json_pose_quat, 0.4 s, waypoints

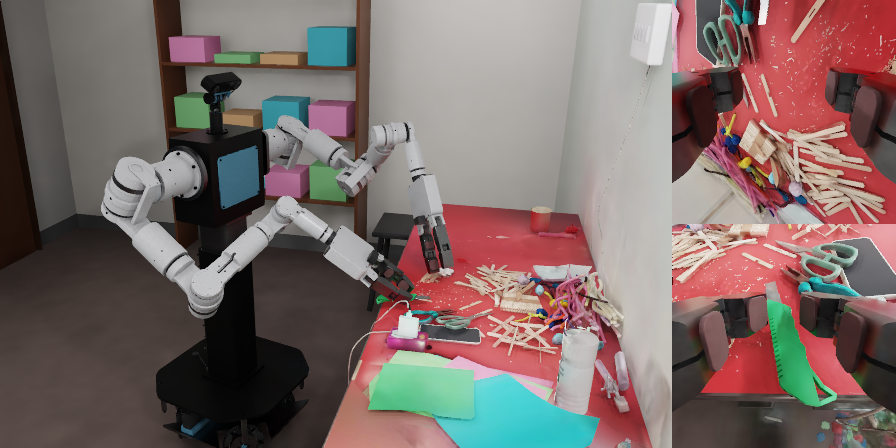R 723 -45 46, 78 26 -57, 24 -96 -11, 35. L 770 89 93, 41 -34 -85, -56 64 -53, 101. Base. Camera 1315 -1579 866, -45 82 -34, 88 48 0
{"right": {"position": [0.723, -0.045, 0.046], "rotation": [0.105, -0.883, -0.083, -0.449], "gripper": 0.035}, "left": {"position": [0.770, 0.089, 0.093], "rotation": [0.137, -0.347, 0.896, -0.241], "gripper": 0.101}, "base": [0.000, 0.000, 0.000]}

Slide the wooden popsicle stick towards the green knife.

{"right": {"position": [0.723, -0.045, 0.038], "rotation": [0.074, -0.869, -0.133, -0.470], "gripper": 0.034}, "left": {"rotation": [0.140, -0.351, 0.894, -0.238]}}
